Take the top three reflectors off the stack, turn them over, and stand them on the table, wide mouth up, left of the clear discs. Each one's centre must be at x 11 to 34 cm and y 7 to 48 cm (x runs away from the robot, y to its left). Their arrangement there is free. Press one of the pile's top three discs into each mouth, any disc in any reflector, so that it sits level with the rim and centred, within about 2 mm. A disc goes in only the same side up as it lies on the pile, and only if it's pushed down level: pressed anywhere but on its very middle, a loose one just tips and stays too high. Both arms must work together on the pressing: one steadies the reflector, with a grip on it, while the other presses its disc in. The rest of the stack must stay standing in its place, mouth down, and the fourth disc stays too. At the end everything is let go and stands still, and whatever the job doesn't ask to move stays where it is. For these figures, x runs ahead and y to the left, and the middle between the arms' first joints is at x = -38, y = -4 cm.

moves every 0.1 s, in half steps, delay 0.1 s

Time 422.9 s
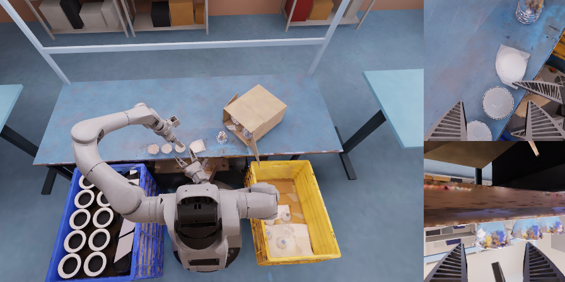C561 R455817409445505584416500445092e565766316 L449798422526595519559500419096e389667351

R519484481 L498488502507502490500
R515480481 L500490500507504490500
R515480485 L500486504507504490500
R513484489 L500486506506502492500
R508490494 L502490506504502494500
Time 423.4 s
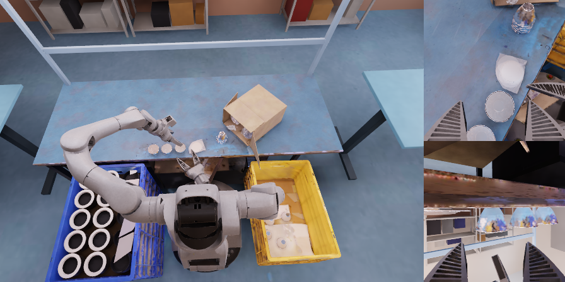C561 R458813404445506584416500445092e572764316 L448796422533591523556500417096e382669345

R504490496 L502492504504502494500
R504488496 L502492506506502494500
R504488496 L502492504506502494500
R506490496 L502492504504502494500
R506490496 L502492504504502494500
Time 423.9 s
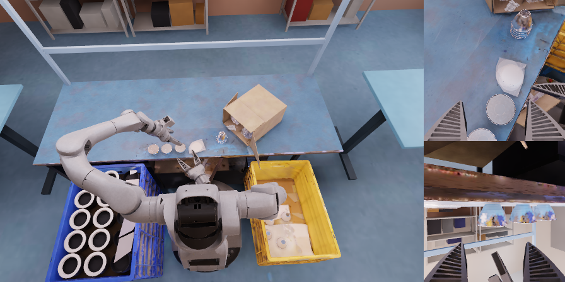C561 R459811403445506584416500445092e575763315 L449795422538589525555500416096e378670342

R504490496 L500492504504502494500
R504490498 L502494502504502494500
R502494500 L502496504
R502496502 L502496502
hold
